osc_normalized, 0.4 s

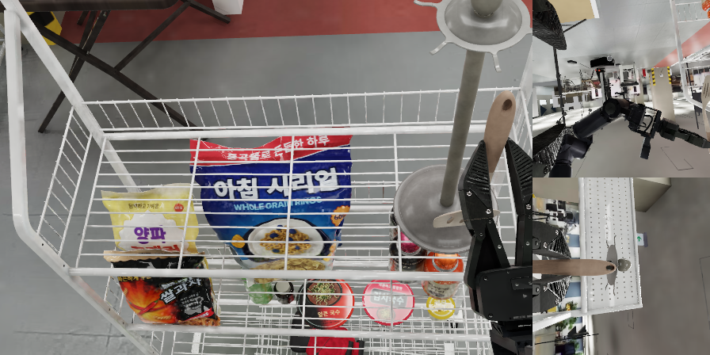R 506 -328 325, 90 10 43, 12 -99 -1, 22. L 164 -15 110, 9 -100 -2, -11 -3 99, 94. Camera 146 -199 885, 51 15 -85, 6 -99 -14

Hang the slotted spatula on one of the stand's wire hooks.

[0.018, 0.028, 0.149, 0.000, 0.000, 0.000, 1.00, 0.000, 0.000, 0.000, 0.000, 0.000, 0.000, -1.00]
